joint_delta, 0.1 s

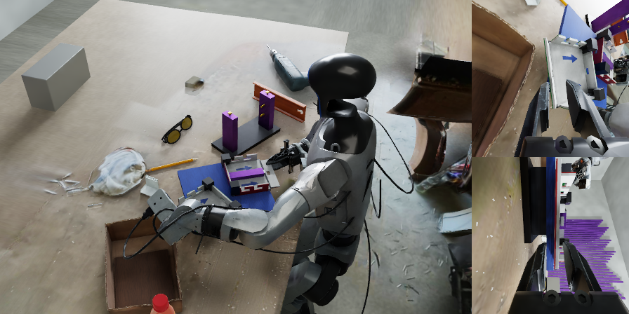R joints -17 -70 74 -7 -50 -2 -53, 199 -98 60, 57 82 -3, 2 2 100, 19. L joints -60 77 -47 29 -57 54 -71, 309 219 114, 24 -72 -65, -51 -66 55, 18. Camera -112 938 1047, 28 -70 -66, -93 -38 0

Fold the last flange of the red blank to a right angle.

R496502496499507500500481 L500500500500500500500499
